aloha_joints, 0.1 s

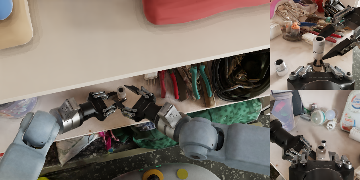R joints -45 49 -36 114 40 -17 28, 399 42 79, 67 55 -50, 64 -77 -1, 55. L joints 51 -49 6 -92 -16 9 40, 405 40 17, 28 -79 -55, -94 -33 1, 27. Camera 136 55 1003, 28 -6 -96, -22 -98 0
[0.894, -0.854, 0.107, -1.605, -0.285, 0.163, 0.690, 0.26, -0.791, 0.847, -0.634, 1.983, 0.701, -0.290, 0.480, 0.53]

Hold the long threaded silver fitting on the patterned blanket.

[0.894, -0.854, 0.107, -1.605, -0.285, 0.163, 0.690, 0.00, -0.673, 0.750, -0.650, 1.927, 0.699, -0.257, 0.176, 0.54]
